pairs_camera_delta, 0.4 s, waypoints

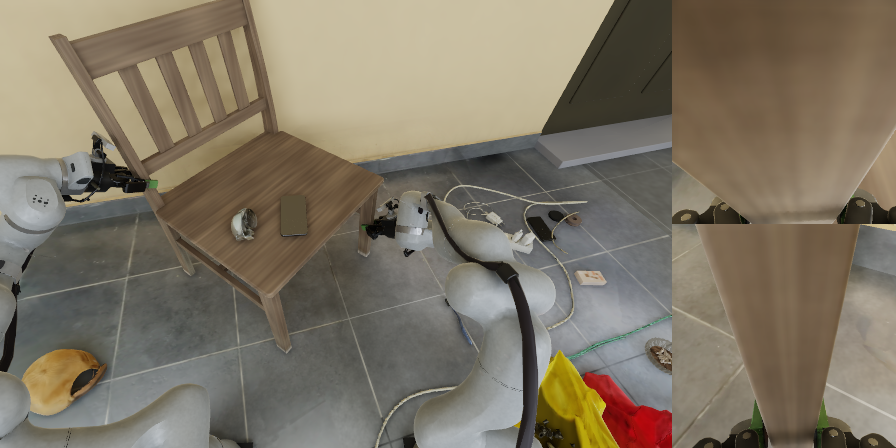R 124 2 1287, -66 -11 74, 67 -54 51, 32. L -547 -130 958, 54 -8 84, 77 46 -45, 56. Camera 1146, 2 -66 -75

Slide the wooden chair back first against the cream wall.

R: position x=-31 y=+9 z=-18 rotation rx=+1.2 ry=-2.3 rz=-1.2 grip=-31 | L: position x=-38 y=-22 z=+6 rotation rx=+4.0 ry=-0.3 rz=-0.3 grip=-41
